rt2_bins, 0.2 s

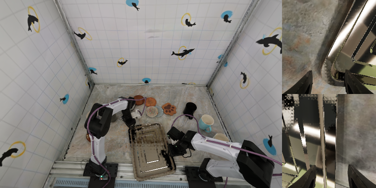R 103 -131 23, -8 23 -97, 20 -95 -25, 41. L 282 149 28, -22 -16 -96, -76 -59 27, 40. Camera -124 46 864, 66 3 -75, 4 -100 -1

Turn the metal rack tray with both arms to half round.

0 127 128 124 128 128 128 149 128 129 124 128 128 128 149
